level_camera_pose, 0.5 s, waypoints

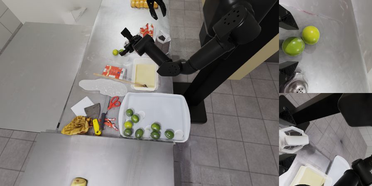R 143 581 875, 41 64 -65, -85 1 -53, 62. L -148 814 788, -61 71 36, 49 -2 87, 70. Camera 857, -1 90 44, 100 1 0
R536645469541564435415501447062 L463703447439571536549498587070

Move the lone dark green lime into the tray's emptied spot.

R536645469541564435415501447061 L463699446439571535549499587070
